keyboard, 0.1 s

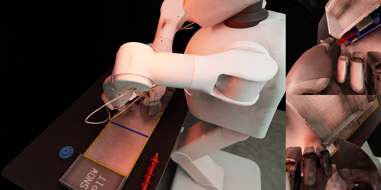R 44 734 699, -15 69 71, 25 -67 70, 0, tips -43 -90 189, -43 -94 189, -28 -77 96, -8 -81 90, 9 -89 81. L -69 708 760, 56 26 79, -11 97 -24, 11, tips -48 83 191, -48 103 192, -29 79 95, -10 81 92, 9 87 82. Camera 765, 0 68 73, 100 0 0

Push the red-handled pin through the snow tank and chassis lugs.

L> d1 x11
